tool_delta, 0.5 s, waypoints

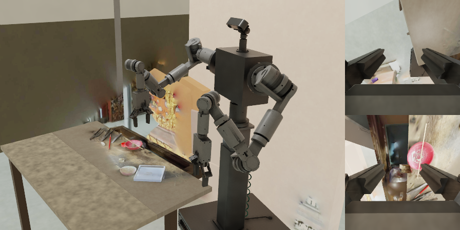R -180 738 1854, 0 100 1, -78 1 -63, 73. L 119 758 1265, -1 100 3, -34 -3 94, 74. Camera 861, 0 34 94, 100 0 0

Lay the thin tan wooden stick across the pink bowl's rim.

done
